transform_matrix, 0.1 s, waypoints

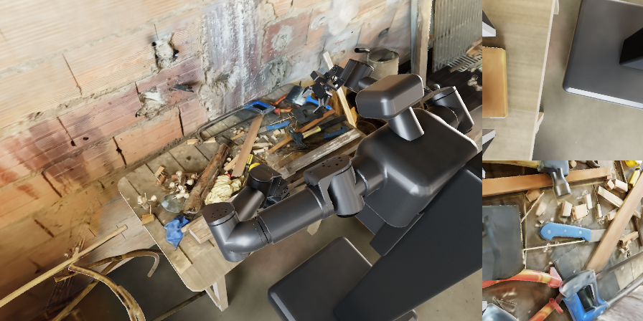R 540 -223 66, 18 62 -76, 97 -24 3, 107. L 199 246 22, -9 -1 -100, -21 98 1, 89. Camera -222 693 1175, 49 -35 -80, -57 -82 0
right matrix: 0.161 0.971 0.179 0.540 0.747 -0.238 0.621 -0.223 0.645 0.034 -0.763 0.066; gripper: 0.107
left matrix: -0.973 -0.213 -0.091 0.199 -0.213 0.977 -0.013 0.246 0.092 0.007 -0.996 0.022; gripper: 0.089

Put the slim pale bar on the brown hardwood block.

right matrix: 0.162 0.970 0.184 0.540 0.751 -0.242 0.615 -0.223 0.640 0.039 -0.767 0.066
left matrix: -0.977 -0.195 -0.089 0.203 -0.195 0.981 -0.014 0.247 0.090 0.004 -0.996 0.050; gripper: 0.090
